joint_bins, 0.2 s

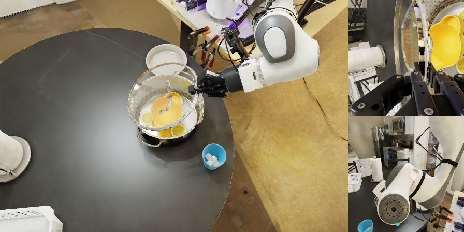R joints 36 16 18 -129 -67 108 57, 436 264 208, 58 -61 -55, -37 40 -84, 15. Camera 768 547 904, -29 -33 -90, -74 67 0

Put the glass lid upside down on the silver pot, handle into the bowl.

130 135 127 130 126 128 133 1
